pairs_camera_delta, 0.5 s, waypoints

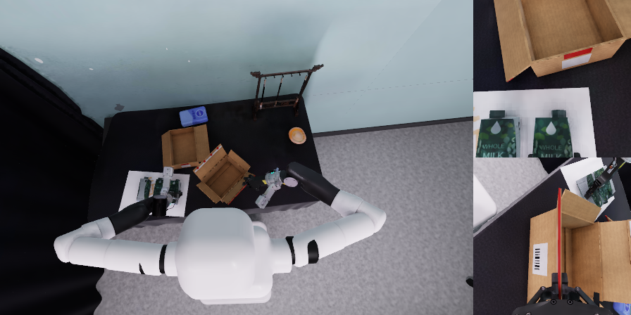R 41 132 1146, -76 23 60, -56 -70 -45, 4. L -333 184 1239, -3 -9 100, 99 9 4, 55. Camera 1264, -1 -34 -94

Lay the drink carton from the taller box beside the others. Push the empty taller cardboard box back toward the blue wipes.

R: position x=+0 y=+0 z=+0 rotation rx=+0.4 ry=+0.1 rz=+0.4 grip=-4 | L: position x=+0 y=-1 z=-1 rotation rx=+0.1 ry=-0.1 rz=+0.7 grip=+12
